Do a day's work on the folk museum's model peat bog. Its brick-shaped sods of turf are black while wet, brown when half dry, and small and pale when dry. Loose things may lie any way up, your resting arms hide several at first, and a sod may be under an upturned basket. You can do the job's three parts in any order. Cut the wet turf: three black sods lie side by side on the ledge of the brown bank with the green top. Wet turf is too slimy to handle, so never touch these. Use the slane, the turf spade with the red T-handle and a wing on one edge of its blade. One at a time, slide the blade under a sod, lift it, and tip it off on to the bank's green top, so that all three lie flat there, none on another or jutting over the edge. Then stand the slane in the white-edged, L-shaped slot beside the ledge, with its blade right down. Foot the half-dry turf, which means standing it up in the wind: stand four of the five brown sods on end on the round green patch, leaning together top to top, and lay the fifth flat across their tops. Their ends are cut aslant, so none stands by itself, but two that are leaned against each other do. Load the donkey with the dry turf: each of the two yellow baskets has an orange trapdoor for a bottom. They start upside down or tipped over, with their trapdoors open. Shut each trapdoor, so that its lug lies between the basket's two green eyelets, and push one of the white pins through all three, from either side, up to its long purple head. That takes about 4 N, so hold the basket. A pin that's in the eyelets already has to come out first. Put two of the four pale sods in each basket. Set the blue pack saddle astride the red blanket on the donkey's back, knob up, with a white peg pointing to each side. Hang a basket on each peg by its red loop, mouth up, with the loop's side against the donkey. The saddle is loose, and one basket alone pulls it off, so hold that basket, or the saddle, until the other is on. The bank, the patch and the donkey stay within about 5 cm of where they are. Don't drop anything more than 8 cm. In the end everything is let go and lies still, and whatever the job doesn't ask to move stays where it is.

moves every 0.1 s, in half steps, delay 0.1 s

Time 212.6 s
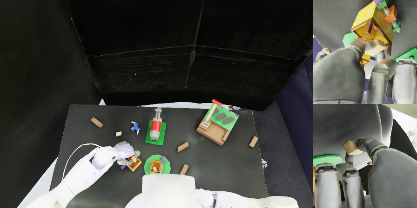C562 R520814281451586484537504407014e627738256 L472803325521597491558495581016e396735253

L499508502
L500504500
Le498492504
hold
hold
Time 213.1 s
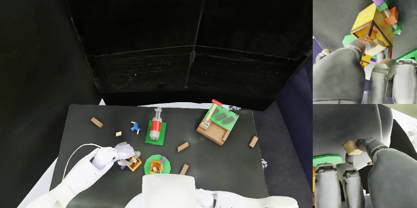C562 R520814281451586484537504407014e627738256 L472804325521597491559495581016e397735253

hold
hold
L500500500500500500515
L499500502500500500515
L500500500500500500513
